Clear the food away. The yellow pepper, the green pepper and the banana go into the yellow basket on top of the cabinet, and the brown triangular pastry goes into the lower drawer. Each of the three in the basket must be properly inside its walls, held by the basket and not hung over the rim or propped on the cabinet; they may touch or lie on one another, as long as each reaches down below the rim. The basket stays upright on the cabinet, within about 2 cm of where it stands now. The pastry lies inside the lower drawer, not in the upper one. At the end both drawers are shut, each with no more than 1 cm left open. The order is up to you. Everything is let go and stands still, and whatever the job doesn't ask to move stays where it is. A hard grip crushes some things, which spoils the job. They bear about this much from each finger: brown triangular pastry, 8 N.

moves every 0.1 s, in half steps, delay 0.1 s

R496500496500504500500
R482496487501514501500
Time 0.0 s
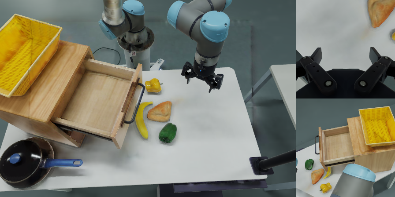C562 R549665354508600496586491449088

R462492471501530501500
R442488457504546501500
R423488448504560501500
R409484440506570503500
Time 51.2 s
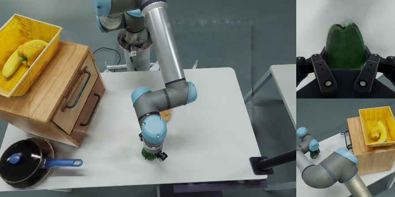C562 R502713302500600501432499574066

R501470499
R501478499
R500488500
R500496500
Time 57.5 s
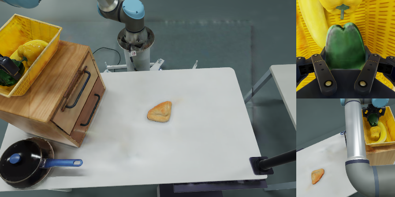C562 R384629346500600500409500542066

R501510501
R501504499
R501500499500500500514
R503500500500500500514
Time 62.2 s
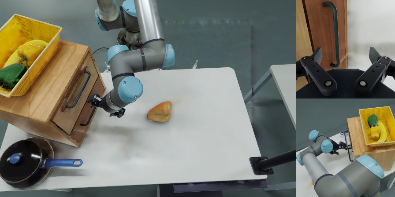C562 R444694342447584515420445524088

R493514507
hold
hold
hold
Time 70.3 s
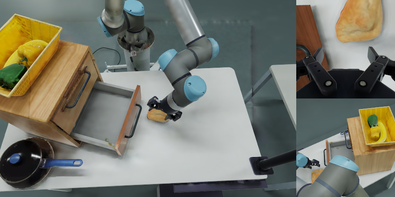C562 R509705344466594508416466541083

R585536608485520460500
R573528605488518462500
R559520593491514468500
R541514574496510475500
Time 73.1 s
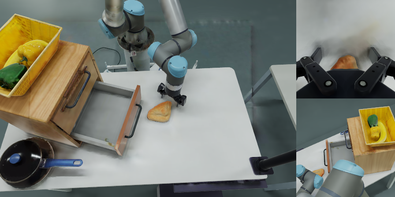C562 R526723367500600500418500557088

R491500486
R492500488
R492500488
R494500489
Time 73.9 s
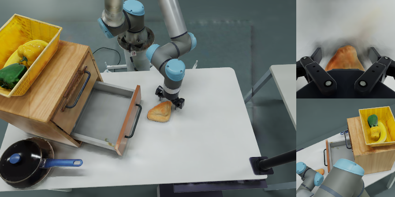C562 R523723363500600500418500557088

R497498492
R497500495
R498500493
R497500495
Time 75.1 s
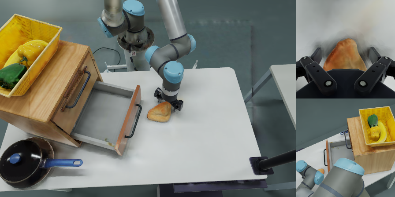C562 R522723361500600500418500557088

R498500496
hold
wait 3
R501500499500500500495
R500500500500500500495
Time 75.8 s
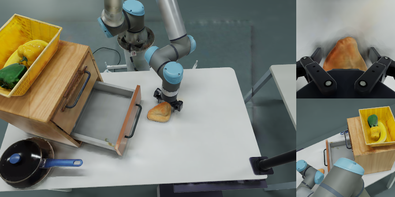C562 R521724360500600500418500557088

R500500500500500500495
hold
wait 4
R497496497500500500505
R494492495500500500505
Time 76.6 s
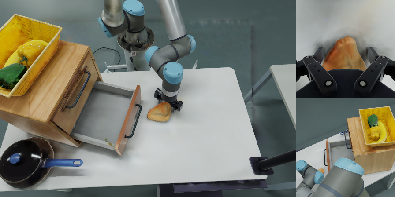C562 R522723360500600500418500557083

R494494495500500500505
R500494497
R501496499
hold
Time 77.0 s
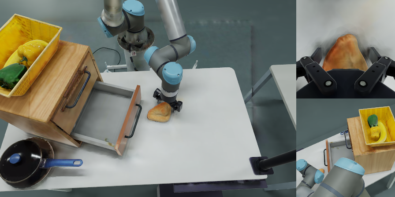C562 R521723360500600500418500557088

hold
hold
R500498500500500500495
R500500500500500500495
R500500500500500500495
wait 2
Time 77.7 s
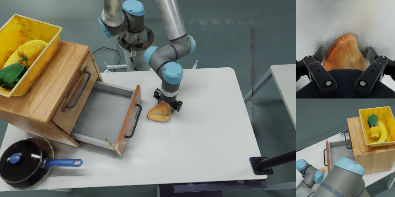C562 R521723360500600500418500557083

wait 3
R500500500500500500505
R500500500500500500505
R495502493500500500505
R491504486
R489506485
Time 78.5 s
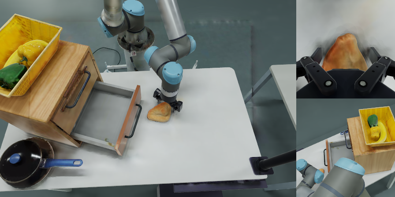C562 R521722359500600500418500557088

R489506488
R489506488
R489504485
R491506489
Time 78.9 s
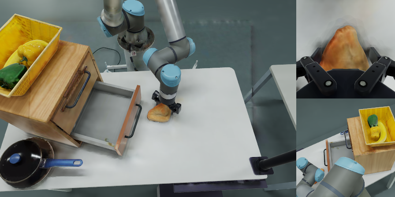C562 R519723356500600499418501557088

R492504491
R491504492
R492502491
R491504492
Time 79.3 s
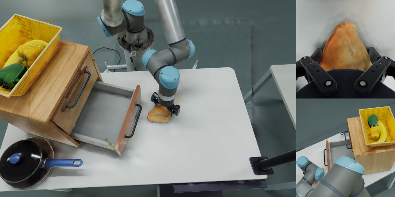C562 R518723354500600499418501557088

R493504493
R494504497
R496504496
R496504496
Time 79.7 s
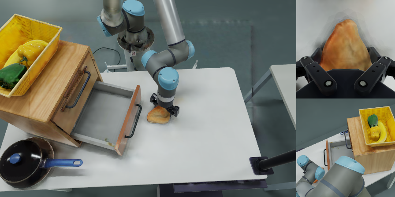C562 R517723353500600499418501557088

R494504495
R496504496
R496504496
R497504497
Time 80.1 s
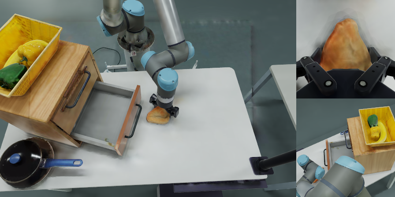C562 R516723352500600499418501557088

R496504499
R494504497
R494504497
R496504496
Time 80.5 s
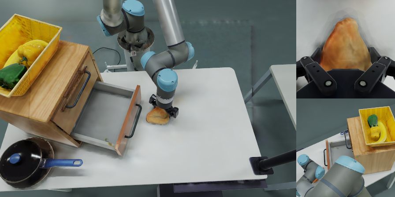C562 R515723351500600499418501557088

R496504496
R496504496
R496504496
R496504496
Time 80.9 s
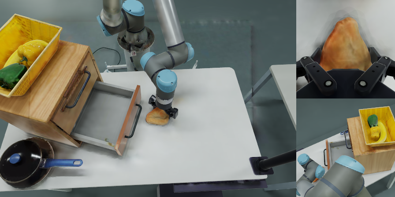C562 R515723351500600499418501557088

R496504496
R497504500
R499504501
R499504501
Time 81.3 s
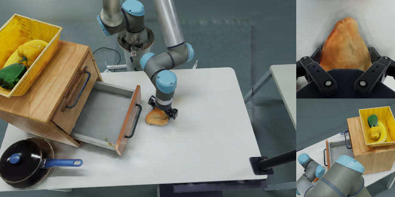C562 R515723350500600499418501557088

R499504501
hold
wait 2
R499500501500500500495
R499500501500500500495
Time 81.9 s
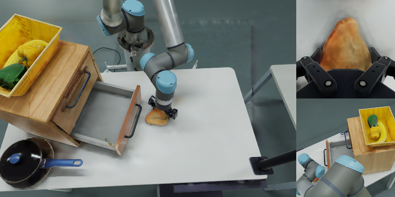C562 R514723350500600500418500557088

R500500500500500500495
R500498500
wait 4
R500482497500504503500
R503438494494514510500
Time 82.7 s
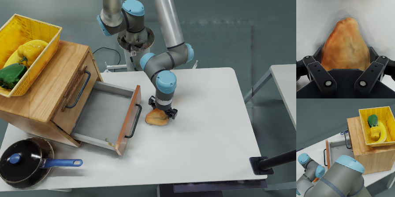C562 R514723350500600500418500557083

R505378488486526519500
R506328490477536525500
R500310494473540524500
R496326502473536521500
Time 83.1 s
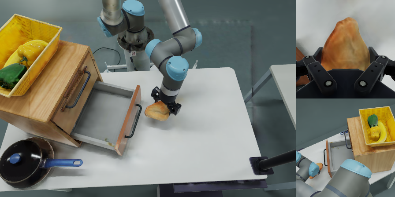C562 R514698349485598491431496572083

R495376506480524514500
R500440503489510506500
R501482501
R501496499
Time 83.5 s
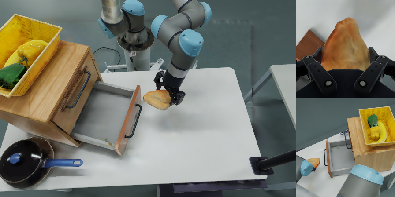C562 R514683350477596484439499579083

hold
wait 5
R476500494501512499500
R406498483501542496500
R317496474501582490500
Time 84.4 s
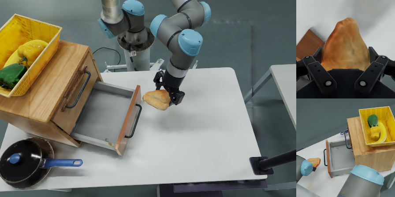C562 R509682349477596486445499584083

R250496480502612489500
R232496500502620489500
R262494518502608491500
R336496522500576494500
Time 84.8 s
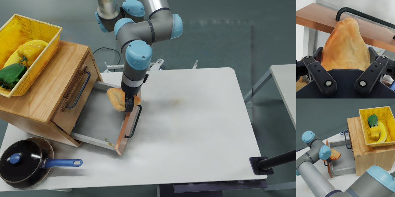C562 R469681347479598500504500600083

R424498513500536497500
R480502504501510499500
hold
hold
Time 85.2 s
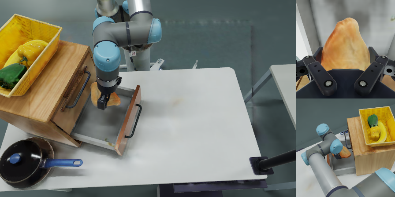C562 R454680349482598505528500596083

hold
hold
R500520497499500499500
R501566493498500493500
R503620494496500486500
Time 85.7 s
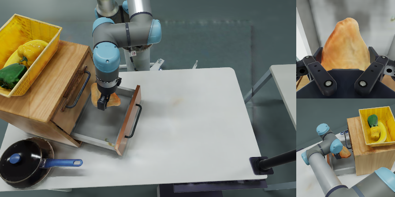C562 R454682349482598505528500596083

R501652499496500483500
R502644507495500485500
R500602508497500489500
R499550507498500493500
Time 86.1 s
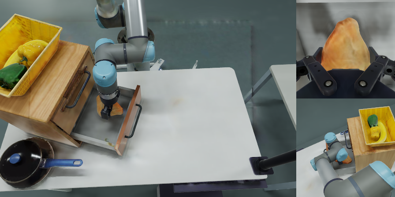C562 R454706349492600502528500596083

R497514503
R499502501
hold
hold
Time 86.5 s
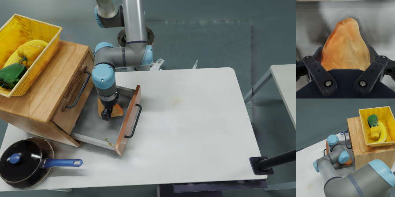C562 R454710349494600501528500596083

R501508501
R501514501
R500514500
R500506500
hold
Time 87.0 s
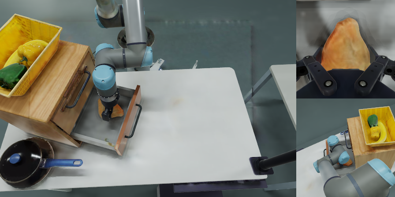C562 R454712349494600502528500596083

R500500500500500500505
R500500500500500500505
R500500500500500500505
hold
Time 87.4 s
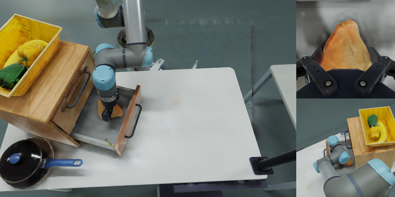C562 R454712349494600502528500596088

R507494498
R513486498
R512478495
R507472495
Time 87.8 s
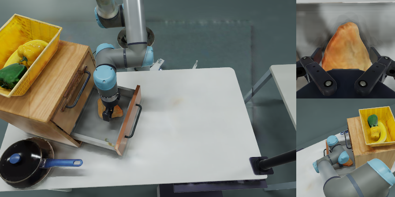C562 R455711349494600502528500596088

R503472497
R501470499
R503480497
R501488496
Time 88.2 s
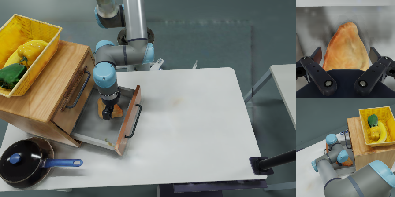C562 R456707349494600502528500596088

R501496499
R500496497
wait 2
R506486490500500503500
R521454470503500505500
R542410447503500511500
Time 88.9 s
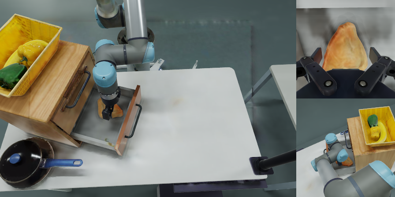C562 R457705348493600502528500596088

R557374436504500514500
R565360442504500517500
R558368456504500514500
R541406475502500510500
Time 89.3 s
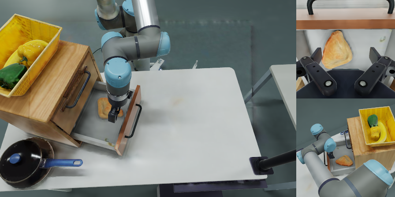C562 R468680337483598505528500596088

R518456489
R504490498
hold
hold
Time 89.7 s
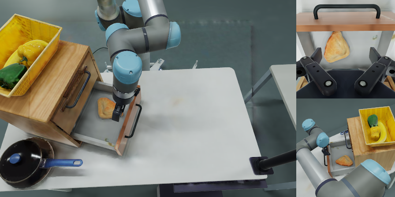C562 R470675336481598506528500596088

hold
R511514494503500505500
R537552485510502519500
R574598475516502539500
R595626472517500553500
R596620476514498553500
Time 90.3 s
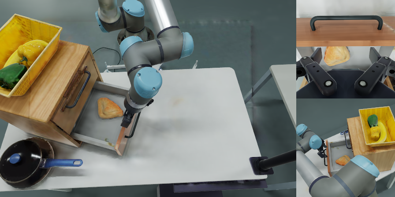C562 R478685333467594512529498596088

R570586485508496539500
R536542492502498518500
R508514500
hold
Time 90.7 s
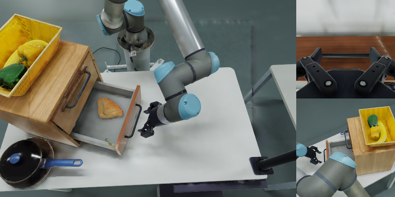C562 R489698330448584515528500596088

R499504501
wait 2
R492510503
R485518505
R475518507
R472510507
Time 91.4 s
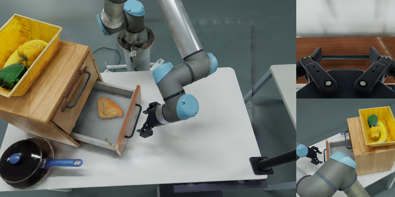C562 R488700330448584515528500596088

R468504509
R469500510
R467498510
R468498509
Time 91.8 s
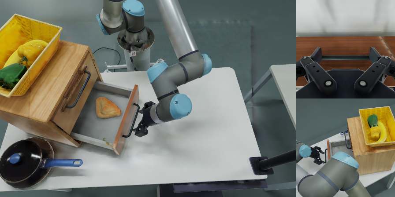C562 R483702332448584515528500596088

R468498509
R468498509
R468498509
R468498509
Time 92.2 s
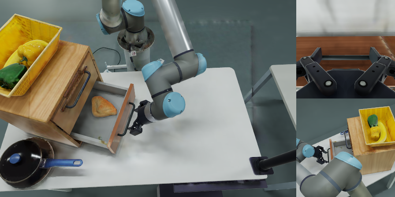C562 R477702334448584515528500596088

R468498509
R467498510
R467498510
R468498509
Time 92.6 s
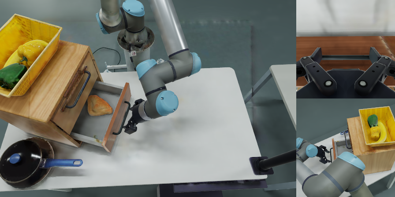C562 R472702335448584515528500596088

R468498509
R468498509
R467498510
R468498509
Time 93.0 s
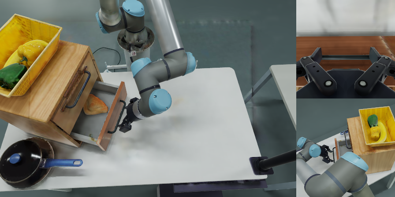C562 R467702337448584515528500596088

R468498509
R468498509
R467498510
R467498510
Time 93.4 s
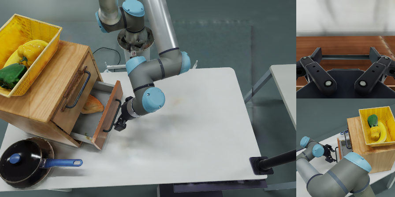C562 R461701338448584515528500596088

R468500509
R468500509
R468500509
R467498510
